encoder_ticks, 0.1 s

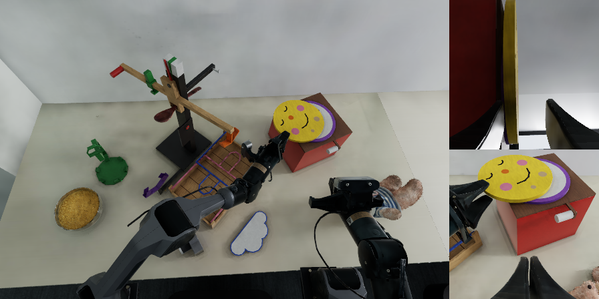R joints 0 32 -32 0 36 0, 220 -303 277, 84 -5 -54, -6 -100 1, 0. L joints -58 138 -98 -24 -42 -69, 415 -228 187, 75 -67 2, -1 2 100, 31. Camera -3 4 895, 48 -5 -88, -7 -100 2
2050,2415,1682,2053,2458,2048,0,1385,3616,937,1779,1567,1262,31

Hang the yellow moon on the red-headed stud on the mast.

2050,2415,1682,2053,2458,2048,0,1389,3636,907,1774,1588,1276,30
